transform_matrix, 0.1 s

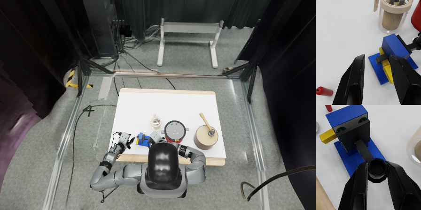R 265 76 98, 51 61 -61, 77 -64 0, 21. L 261 201 144, 74 -48 -48, -54 -84 0, 29. Camera -124 22 1224, 50 1 -87, 2 -100 0
right matrix: 0.392 0.768 0.506 0.265 0.466 -0.640 0.611 0.076 0.793 -0.004 -0.609 0.098; gripper: 0.021
left matrix: 0.399 -0.543 0.739 0.261 -0.262 -0.840 -0.475 0.201 0.879 -0.003 -0.477 0.144; gripper: 0.029

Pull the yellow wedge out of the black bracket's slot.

right gripper: 0.000
left matrix: 0.409 -0.481 0.775 0.254 -0.231 -0.876 -0.422 0.215 0.883 -0.006 -0.470 0.146; gripper: 0.030
